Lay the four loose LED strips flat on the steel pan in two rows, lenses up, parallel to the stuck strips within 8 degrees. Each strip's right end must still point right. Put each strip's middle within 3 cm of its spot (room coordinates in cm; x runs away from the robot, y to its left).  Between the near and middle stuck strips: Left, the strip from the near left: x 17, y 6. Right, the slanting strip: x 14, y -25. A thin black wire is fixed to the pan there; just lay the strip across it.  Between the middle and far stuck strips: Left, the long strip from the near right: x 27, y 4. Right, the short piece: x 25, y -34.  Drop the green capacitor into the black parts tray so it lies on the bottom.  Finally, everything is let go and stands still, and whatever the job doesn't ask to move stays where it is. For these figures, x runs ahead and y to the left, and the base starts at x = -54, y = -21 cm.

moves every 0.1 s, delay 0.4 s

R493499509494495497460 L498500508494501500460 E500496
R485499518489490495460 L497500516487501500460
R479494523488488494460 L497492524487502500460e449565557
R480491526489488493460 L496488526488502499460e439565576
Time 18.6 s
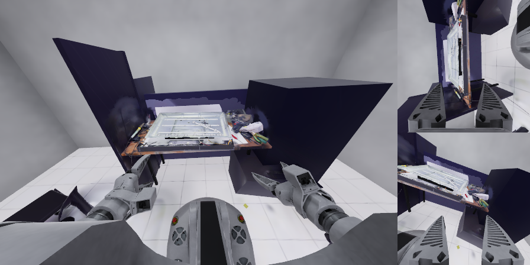C530 R575600338500539592594468513119e611551188 L443595339497536593497593464119e458565177 E500530

R482486529491487492460 L496488527488502500460
R486483533491487491481e544505631 L496488528488502500481
R488482536490487490500e559451625 L497490527487503501500e324399602
R488485536487486489500e560410616 L495499523482503502500e346361608
R489485537486486488500e548379602 L490501525478502503500e382353614
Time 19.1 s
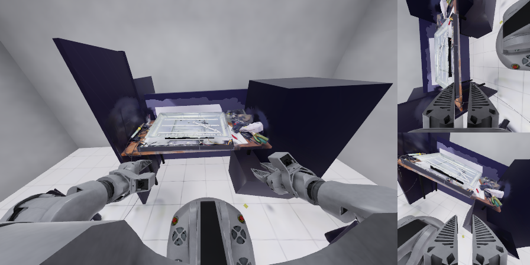C530 R566603343489559580588468536035e618567211 L441598345499558582499582442035e440581196 E500530

R494482539487487487500e527395591 L485500529475501504500e418357612
R496481540488488488500e490465607 L479496531475500506500e451367603
R491476543487487489500e478472610 L473489534477498507500e477378586
R483470549485483488500e474447616 L472482535481498506500e497390567
R476467551482479487500e469420619 L472474538486498505500e504434556
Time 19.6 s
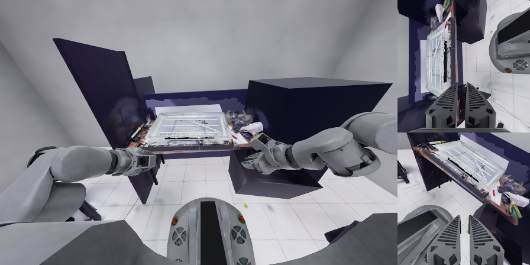C530 R555603353479576561573470562024e634553258 L445598354509573567498568426024e393558231 E500530

R474466552480476484500e463392618 L477473539488499503500e506450551
R478464555478474481500e453380617 L486475537485501500500e509446557
R491464548482478480500e459381597 L488473532489500500500e507451546
R501463548483479477500e452379589 L487471534487500500500e511442550
R512463548484481475500e449381577 L486469534486500500500e516433551
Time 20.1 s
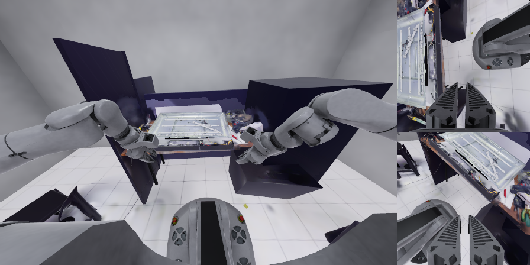C530 R549605359476584549567478571024e631547279 L440602361506591542495542409024e383524259 E500530

R520463547487484476500e450387562 L485468534486501501500e520431550
R526463541493490480500e461405540 L484468529489501502500e519436539
R522464538496493485500e466423525 L482466529491500503500e521438534
R505467532500495492500e473449515 L481467527493500503500e521443528
R492482519500495497500 L483468526495500503500e520453522
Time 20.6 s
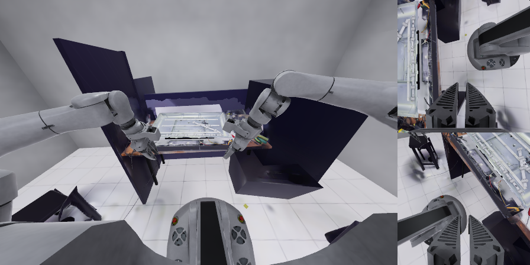C530 R536604367474594521543492590024e618528304 L440604367509596526494526404024e386513275 E500530

R492493510498496498500 L489470525499500502500e516466514
R495497507498497499500 L498480517500501500500
R496497506498498499500e489485503 L501492508
R496498505498498499500e488484503 L500499504497501500500
R493494507499497499500 L500501502496500500500e510487509
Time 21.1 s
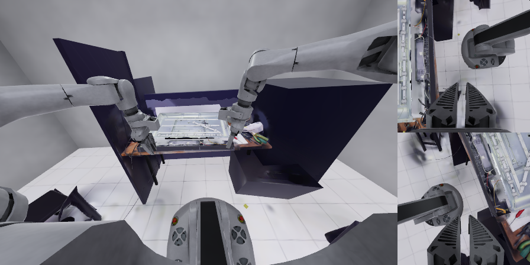C530 R540596378487598513534492594024e606504315 L434597374507599513493513401024e392498287 E500530

R495496505 L500496504
R498498504 L501494505
R500500502 L501498502
hold
hold
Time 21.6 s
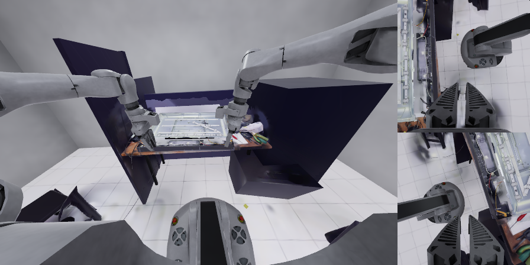C530 R538595380489599509530495595024e601500316 L434596376507599509493510401024e396493291 E500530

hold
B505500501
B510499501
B515499501
B519499500
B521498500
B522498500
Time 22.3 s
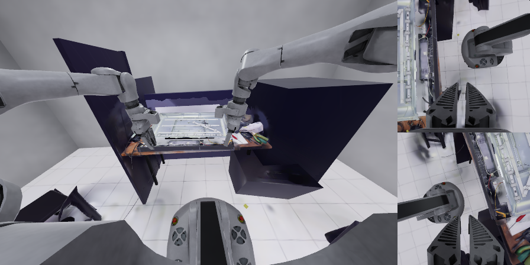C530 R538595380489599509530495595024e600499317 L434595377508599509493510401024e397492291 E500530

B522498501
B522498501
B522498500
B522498500
B522497501
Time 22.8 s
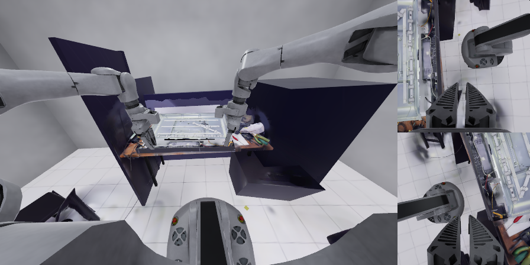C529 R531596385489599509531495595024e593500321 L428596382508599509492510401024e389493297 E500530

B522497501
B522497501
B522497500
B522497501
B522498501
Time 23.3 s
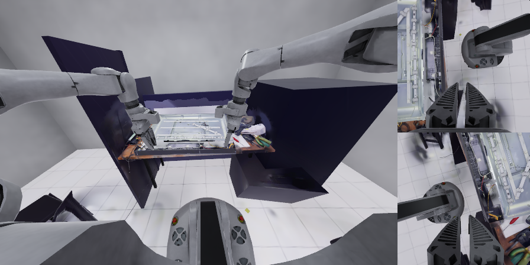C530 R535597381489599509531495595024e596502317 L431597378508599509492510401024e393495293 E500530

B522498500
B522498501
B522497501
B522497500
B522497500
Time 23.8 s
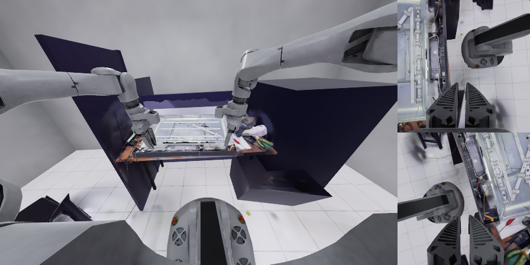C530 R535597382489599509531495595024e595502317 L431598379508599509491510401024e392495294 E500530

B522497501
B522497501
B522497500
B522498500
B522498501
